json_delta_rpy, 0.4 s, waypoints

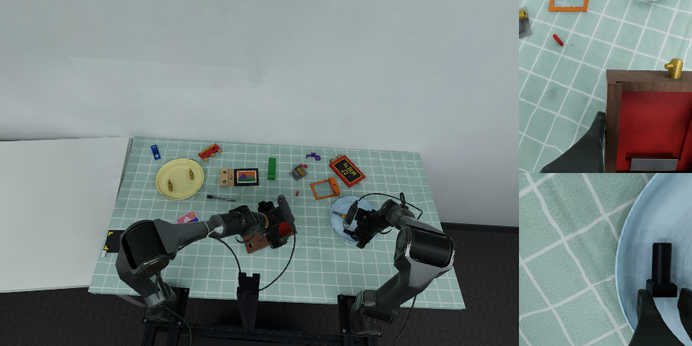R 253 -315 27, 8 17 -98, 89 -46 -1, 24. L 228 -37 122, 32 -47 -82, -92 -37 -14, 86. Camera -141 30 1025, 53 1 -85, 6 -100 3

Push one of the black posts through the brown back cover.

{"right": {"position": {"x": -1.2, "y": 1.3, "z": -2.2}, "rotation": {"roll": -0.3, "pitch": -0.8, "yaw": 0.2}}, "left": {"position": {"x": 9.3, "y": 1.3, "z": 57.5}, "rotation": {"roll": -20.6, "pitch": -2.1, "yaw": 9.6}, "grip": 0.74}}
